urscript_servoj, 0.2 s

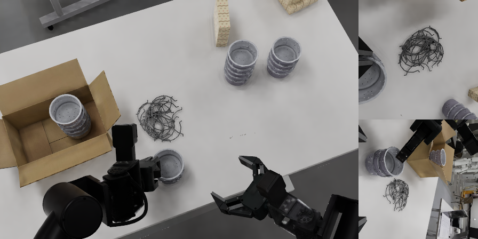R joints 17 -53 30 -126 -33 10 -12, 347 -114 131, 74 53 -42, 58 -81 0, 96. L joints -27 33 -45 -103 87 49 43, 433 32 83, 42 -39 -82, -33 -91 27, 7. Camera 152 48 1105, 34 -10 -94, -28 -96 0
servoj([0.3010, -0.9175, 0.5311, -2.2046, -0.5771, 0.1806, -0.2137]) # right
rq_move(26) # right
servoj([-0.4750, 0.5704, -0.7904, -1.7983, 1.5176, 0.8574, 0.7476]) # left
rq_move(238) # left

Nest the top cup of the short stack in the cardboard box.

rq_move(25) # right
servoj([-0.4773, 0.5691, -0.7903, -1.7992, 1.5204, 0.8608, 0.7524]) # left
rq_move(255) # left
